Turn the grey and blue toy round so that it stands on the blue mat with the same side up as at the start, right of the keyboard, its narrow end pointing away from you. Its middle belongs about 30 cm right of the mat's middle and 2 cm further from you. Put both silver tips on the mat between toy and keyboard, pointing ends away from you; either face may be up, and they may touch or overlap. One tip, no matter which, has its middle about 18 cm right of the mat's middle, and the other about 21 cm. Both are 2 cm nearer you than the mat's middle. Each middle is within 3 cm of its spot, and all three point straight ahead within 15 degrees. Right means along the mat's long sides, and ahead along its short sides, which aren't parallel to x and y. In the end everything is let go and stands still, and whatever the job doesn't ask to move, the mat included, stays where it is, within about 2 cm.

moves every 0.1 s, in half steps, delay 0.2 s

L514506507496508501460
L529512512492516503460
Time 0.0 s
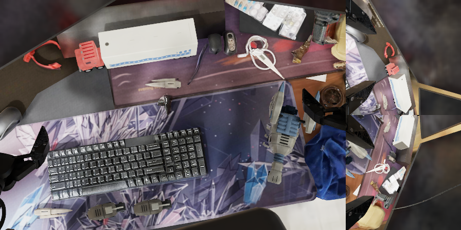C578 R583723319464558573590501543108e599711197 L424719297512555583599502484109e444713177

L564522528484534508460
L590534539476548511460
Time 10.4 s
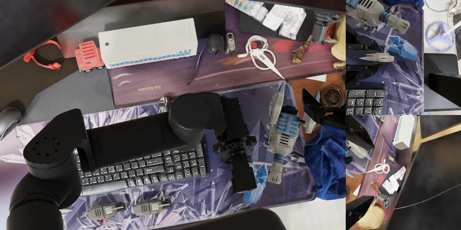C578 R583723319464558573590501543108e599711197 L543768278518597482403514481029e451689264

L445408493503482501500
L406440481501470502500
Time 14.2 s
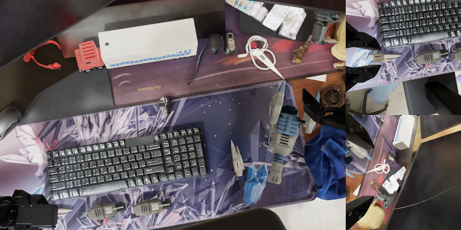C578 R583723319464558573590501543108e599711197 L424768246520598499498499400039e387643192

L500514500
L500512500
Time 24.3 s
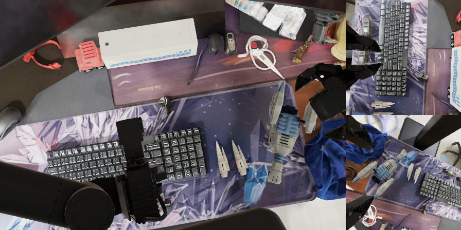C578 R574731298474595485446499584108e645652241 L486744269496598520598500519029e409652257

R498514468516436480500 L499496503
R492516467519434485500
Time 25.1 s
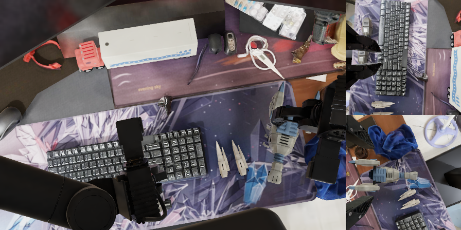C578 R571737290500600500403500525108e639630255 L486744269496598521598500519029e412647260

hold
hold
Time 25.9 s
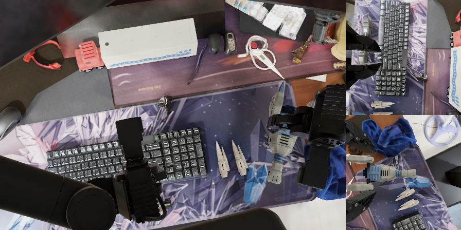C578 R568745288499600501404499527092e636630260 L486744269496598521598500519029e412647260

R502582489
R503570491
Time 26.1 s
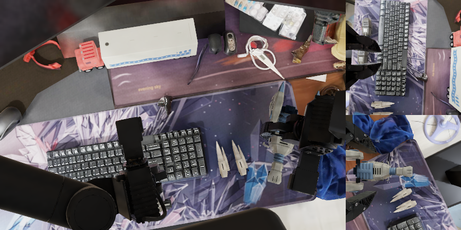C578 R567753286499600501404499527092e632632266 L486744269496598521598500519029e412647260

R501546494
R502528496
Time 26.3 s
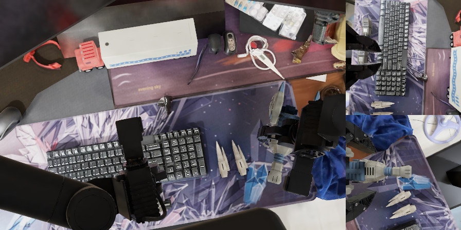C578 R567761285499600501404499527092e629635271 L486744269496598521598500519029e412647260

R500514500
R501504502
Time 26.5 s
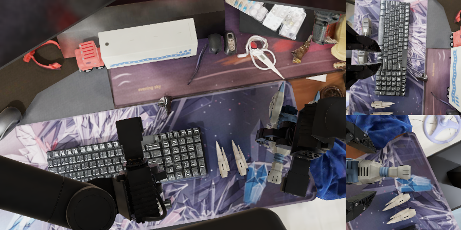C578 R567765285500600500404500527092e627637273 L486744269496598521598500519029e412647260

hold
hold
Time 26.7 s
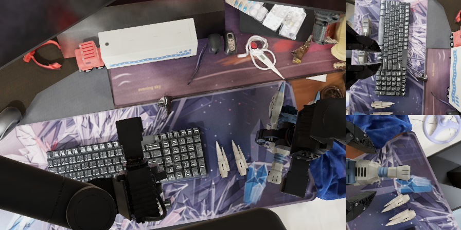C578 R567766284500600500404500527092e626637274 L486744269496598521598500519029e412647260

R499500503500502500460
R499500503500502500460
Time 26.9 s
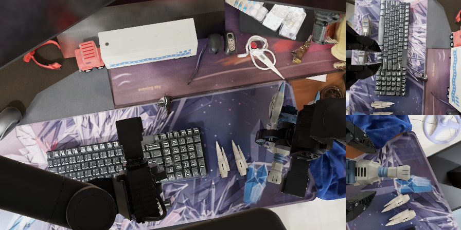C578 R567766284500600500404500526092e626637274 L486744269496598521598500519029e412647260

R499500503500502500460
R499500503500500500460
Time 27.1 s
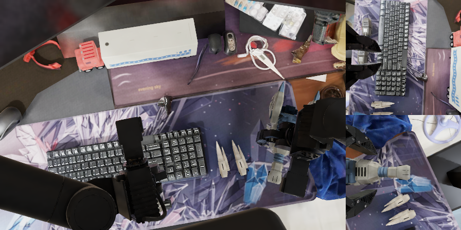C578 R567766285500600500404500527076e626637274 L486744269496598521598500519029e412647260

R501500502500500500460
R500500500500500500460
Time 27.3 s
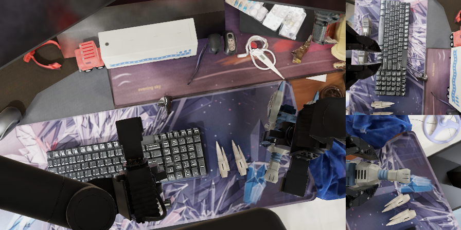C578 R567766285500600500404500527063e626637274 L486744269496598521598500519029e412647260

R498500501500500500460
hold
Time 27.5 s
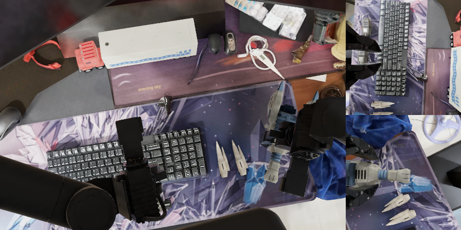C578 R567766285500600500404500527063e626637274 L486744269496598521598500519029e412647260

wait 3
R501484502
R501466502
R497432502501510502490
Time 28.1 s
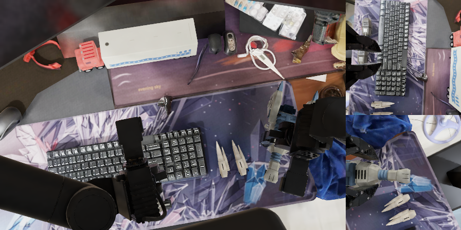C578 R567766285500600500404500527063e627637274 L486744269496598521598500519029e412647260

R496406505501518502490
R490436514502542503490
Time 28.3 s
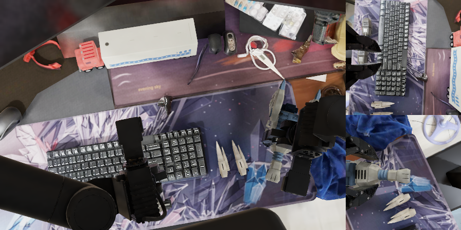C578 R568761284501600499404501528063e629635271 L486744269496598521598500519029e412647260

R487476520504564502490
R489496509500568500490
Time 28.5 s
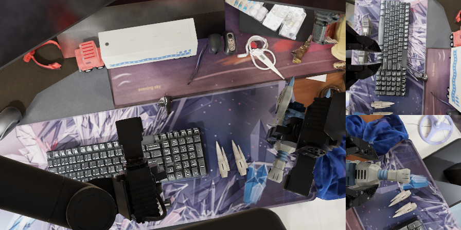C578 R567753285501600499408501538063e633634266 L486744269496598521598500519029e412647260

R488498503498566501490
R488498508501566502490
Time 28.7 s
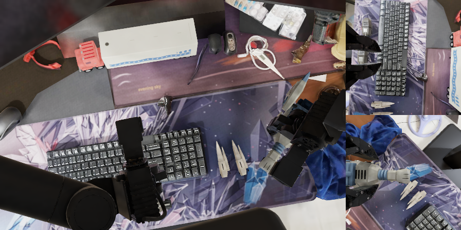C578 R567751288500600500421500561063e634636264 L486744269496598521598500519029e412647260

R487500509501564502490
R487500506500558500490
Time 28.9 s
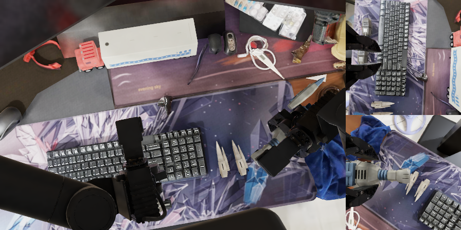C578 R566751289500600500439500580063e633639266 L486744269496598521598500519029e412647260

R488498508500552500490
R487498509501546502490
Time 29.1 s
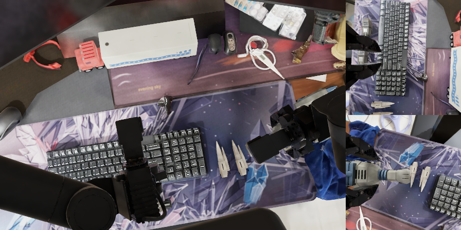C578 R566751289500600500460500592063e631642269 L486744269496598521598500519029e412647260

R491498511501544502490
R489500509501540502490
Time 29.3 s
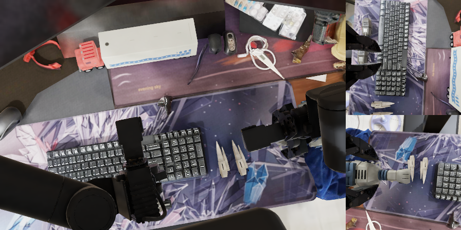C578 R565751290500600500478500598063e630646271 L486744269496598521598500519029e412647260

R491500511501538502490
R493500507498536501490e486514512
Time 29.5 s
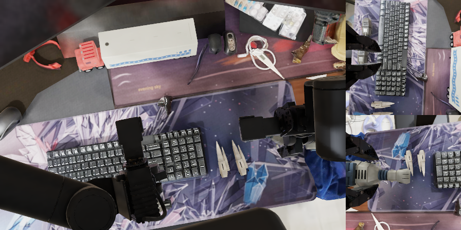C578 R565751291500600500494500600063e628650272 L486744269496598521598500519029e412647260

R495500511498534501490e487500513
R497498517502536499490
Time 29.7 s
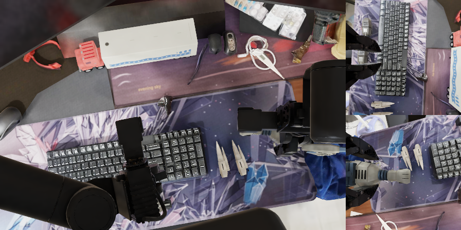C578 R564751291500600500508500600063e627653273 L486744269496598521598500519029e412647260

R497498514503538501490
R495502511500546500490
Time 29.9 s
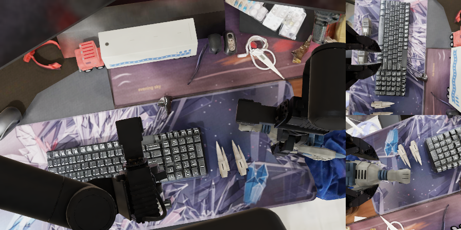C578 R564751292500600500521500598063e626654274 L486744269496598521598500519029e412647260

R499502513500554500490e499482503
R500504514500562500490e506480498
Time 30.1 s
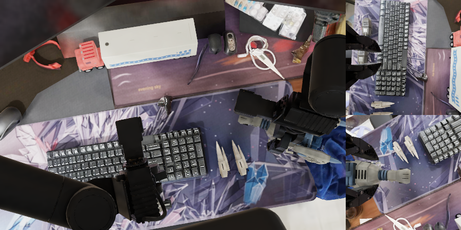C578 R563751293500600501535500594063e625654275 L486744269496598521598500519029e412647260

R505500518501568497490
R504502517499570498490
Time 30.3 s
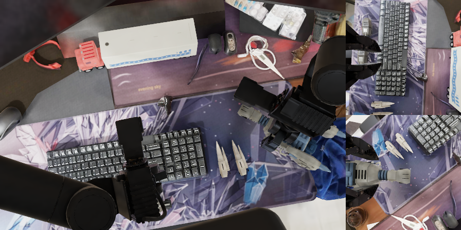C578 R562751294499600500554500584063e625653275 L486744269496598521598500519029e412647260

R502502513500570500490
R501502509500570500490
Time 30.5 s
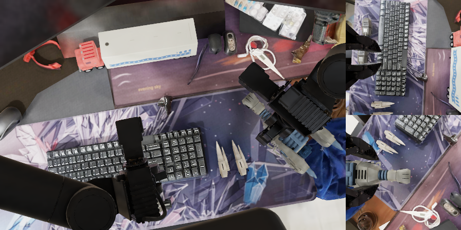C578 R562751296500600501574500567063e627652274 L486744269496598521598500519029e412647260

R498504504498570501490
R498532501497548499490
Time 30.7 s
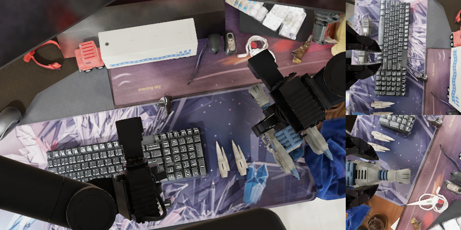C578 R561751298500600501589500545063e628653272 L486744269496598521598500519029e412647260

R500558500497528499490
R499554496497512499490
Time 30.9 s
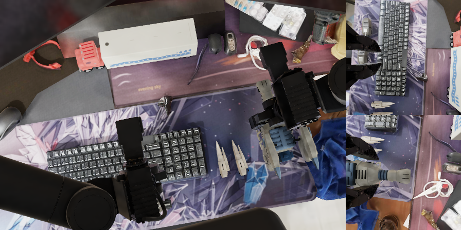C578 R561752299500600501597500523063e630654270 L486744269496598521598500519029e412647260

R503538493
R501518497
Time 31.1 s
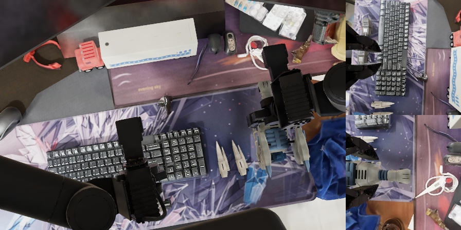C578 R561758299500600500599500515063e629656270 L486744269496598521598500519029e412647260

R502506499
hold
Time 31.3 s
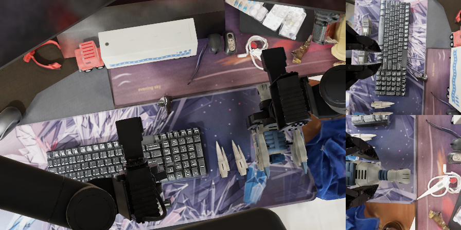C578 R561761298500600500599500515063e628658271 L486744269496598521598500519029e412647260

hold
R499504496
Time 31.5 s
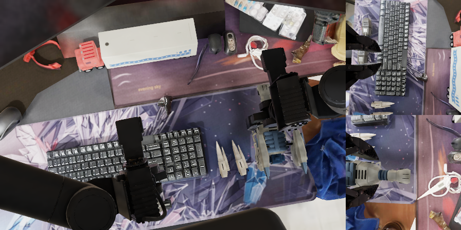C578 R561761298500600500599500515063e628658271 L486744269496598521598500519029e412647260

R502506492
R501506487
R502506489
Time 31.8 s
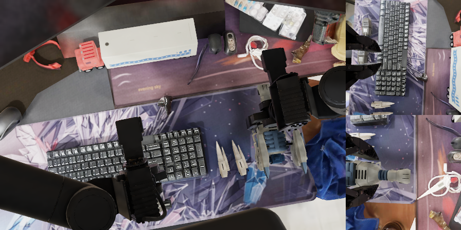C578 R561761298500600500599500515063e628658271 L486744269496598521598500519029e412647260

R502506489501498502490
R503508486
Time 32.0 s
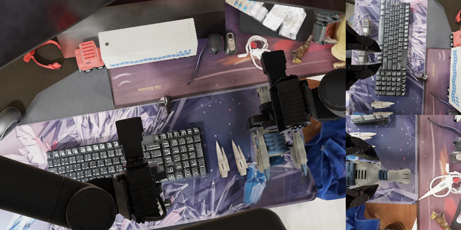C578 R561762297500600500599500515063e628658270 L486744269496598521598500519029e412647260

R502506489
R501506494
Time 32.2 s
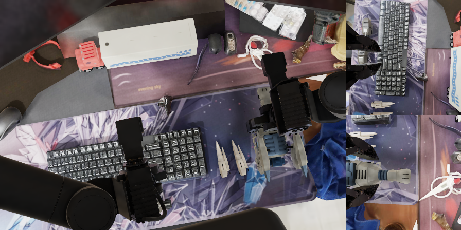C578 R562763296500600501599500516063e629658270 L486744269496598521598500519029e412647260

R499508498
R502512499
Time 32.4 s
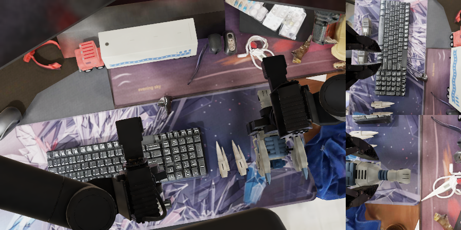C578 R562763295499600500599500516063e629659269 L486744269496598521598500519029e412647260

R500514500
R500514500
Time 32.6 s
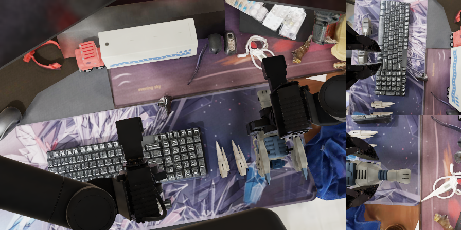C578 R562764295499600501599501516063e629659269 L486744269496598521598500519029e412647260

R499508498
R501504497
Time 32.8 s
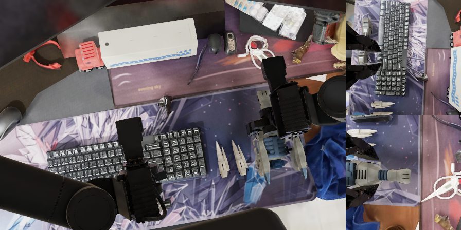C578 R562766296499600500599501516063e629659270 L486744269496598521598500519029e412647260

R500500500
hold
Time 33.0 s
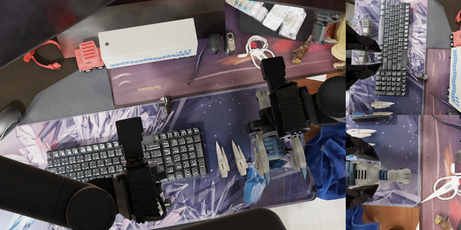C578 R562766296499600501599501516063e628659270 L486744269496598521598500519029e412647260

R500498500
hold
R500498500500500500531
R500498500500500500531
R500500500500500500527
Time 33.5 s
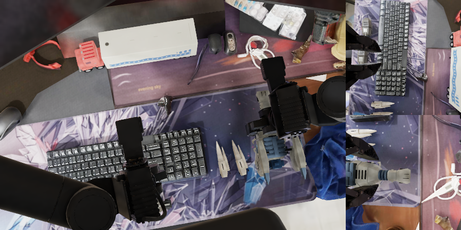C578 R562766296499600500599501516064e628659270 L486744269496598521598500519029e412647260

R500500500500500500512
hold
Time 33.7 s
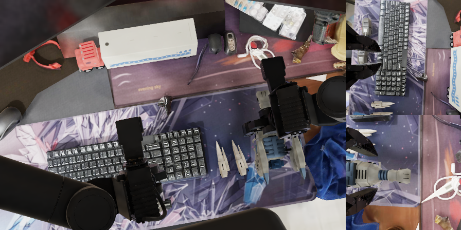C578 R562766296499600500599501516085e628659270 L486744269496598521598500519029e412647260

hold
hold
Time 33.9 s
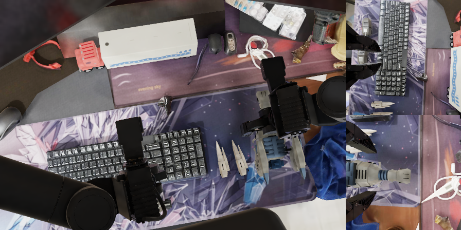C578 R562766296499600500599501516092e628659270 L486744269496598521598500519029e412647260

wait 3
R500480500
R500462500
R499424503
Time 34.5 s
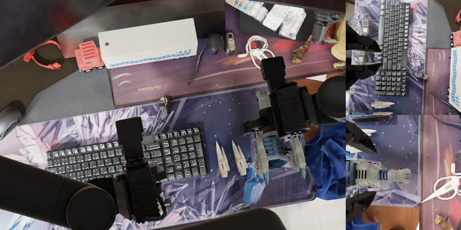C578 R562765295499600500599500516093e629659270 L486744269496598521598500519029e412647260

R501394502
R497392507
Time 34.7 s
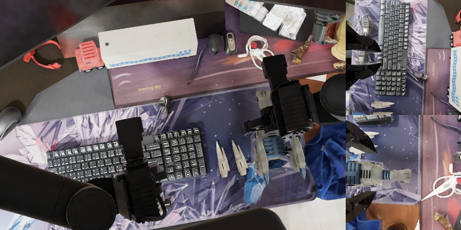C578 R562760295500600500599500516093e630657269 L486744269496598521598500519029e412647260

R497404507
R499434506
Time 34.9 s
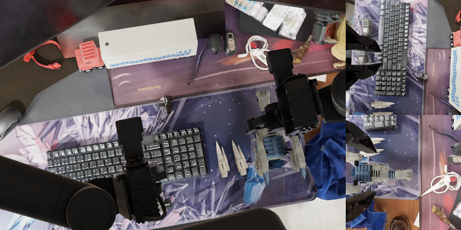C578 R562750295500600499599500516093e632654267 L486744269496598521598500519029e412647260

R499458506
R501480502
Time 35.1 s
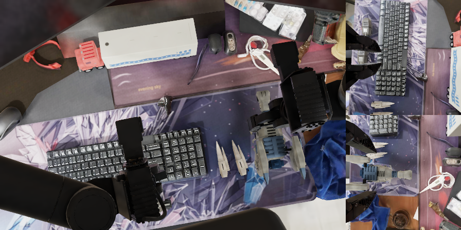C578 R562741295500600500599500516093e634651265 L486744269496598521598500519029e412647260

R499492503
hold
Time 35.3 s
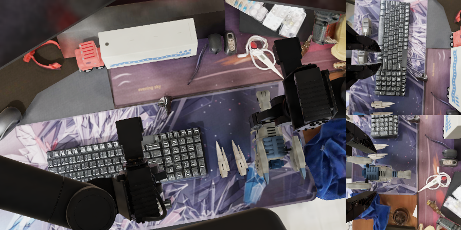C578 R562738295499600500599501516093e634650265 L486744269496598521598500519029e412647260

hold
hold
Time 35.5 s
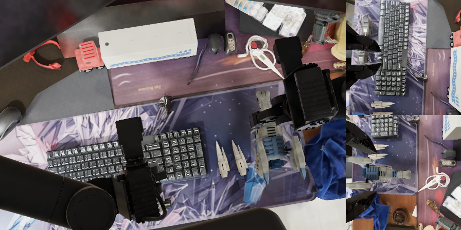C578 R562737295499600500599501516093e634650265 L486744269496598521598500519029e412647260

hold
hold
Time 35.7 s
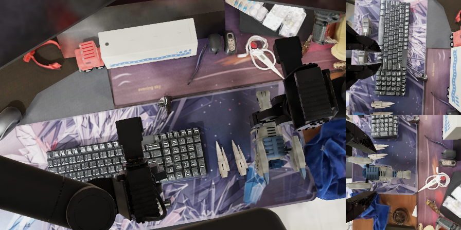C578 R562737295499600500599501516093e634650265 L486744269496598521598500519029e412647260

hold
hold
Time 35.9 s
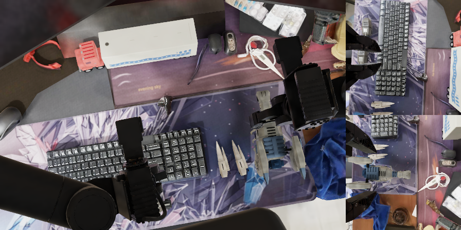C578 R562737295499600500599501516093e634650265 L486744269496598521598500519029e412647260

hold
hold
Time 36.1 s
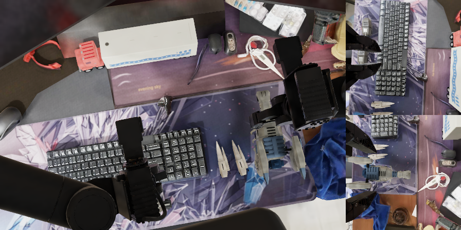C578 R562737295499600500599501516093e634650265 L486744269496598521598500519029e412647260

hold
hold
